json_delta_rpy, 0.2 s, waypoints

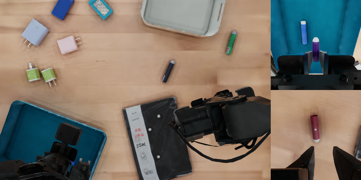R -69 -190 58, 1 2 -100, -30 96 1, 25. L -191 156 90, -4 -12 -99, 94 -35 1, 13. Camera 4 -3 858, -4 -1 -100, -1 -100 1

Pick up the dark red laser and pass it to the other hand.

{"right": {"position": {"x": 0.0, "y": -4.6, "z": -5.6}, "rotation": {"roll": -0.6, "pitch": -0.1, "yaw": 2.6}, "grip": 0.33}, "left": {"position": {"x": -1.6, "y": 0.3, "z": -4.3}, "rotation": {"roll": 2.1, "pitch": -0.7, "yaw": -0.3}, "grip": 0.00}}
